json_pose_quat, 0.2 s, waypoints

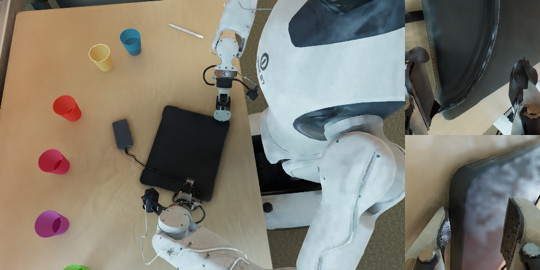R 178 -86 28, 12 80 -59, 11 58 81, 43. L 322 166 39, -17 -58 -80, -24 -76 61, 61. Camera 291 335 993, -3 -35 -94, -100 10 0
{"right": {"position": [0.178, -0.086, 0.028], "rotation": [0.028, 0.076, 0.888, 0.452], "gripper": 0.043}, "left": {"position": [0.322, 0.166, 0.039], "rotation": [0.317, 0.936, -0.145, -0.044], "gripper": 0.061}}

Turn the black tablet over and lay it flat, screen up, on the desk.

{"right": {"position": [0.187, -0.080, 0.044], "rotation": [0.041, 0.074, 0.865, 0.495], "gripper": 0.040}, "left": {"position": [0.311, 0.148, 0.042], "rotation": [0.335, 0.928, -0.156, -0.053], "gripper": 0.058}}
